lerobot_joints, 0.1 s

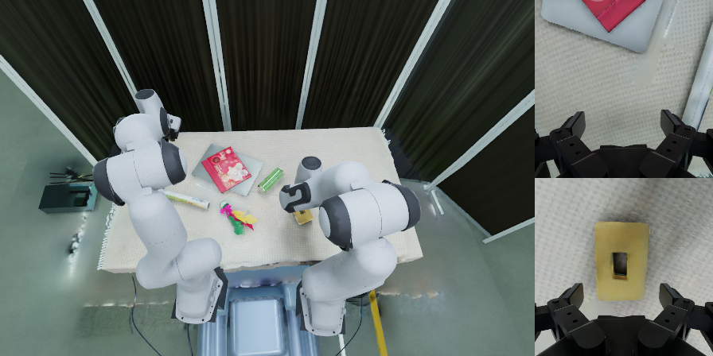R joints 17 -1 0 -160 0 158 122, 364 -142 73, 0 0 -100, -49 87 0, 85. L joints 23 16 -1 -117 0 133 67, 545 473 161, 0 -1 -100, -100 -1 0, 85. Camera -190 -17 1230, 50 2 -87, 8 -100 2
{"right_j1.pos": 16.8, "right_j2.pos": -1.0, "right_j3.pos": -0.3, "right_j4.pos": -159.7, "right_j5.pos": 0.0, "right_j6.pos": 158.4, "right_j7.pos": 122.1, "right_grip.pos": 100, "left_j1.pos": 23.0, "left_j2.pos": 15.9, "left_j3.pos": -0.7, "left_j4.pos": -117.2, "left_j5.pos": -0.1, "left_j6.pos": 132.8, "left_j7.pos": 66.6, "left_grip.pos": 100}

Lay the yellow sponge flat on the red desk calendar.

{"right_j1.pos": 16.7, "right_j2.pos": -1.9, "right_j3.pos": -0.4, "right_j4.pos": -160.6, "right_j5.pos": -0.4, "right_j6.pos": 158.8, "right_j7.pos": 122.6, "right_grip.pos": 100, "left_j1.pos": 23.0, "left_j2.pos": 15.9, "left_j3.pos": -0.7, "left_j4.pos": -117.2, "left_j5.pos": -0.1, "left_j6.pos": 132.8, "left_j7.pos": 66.6, "left_grip.pos": 100}
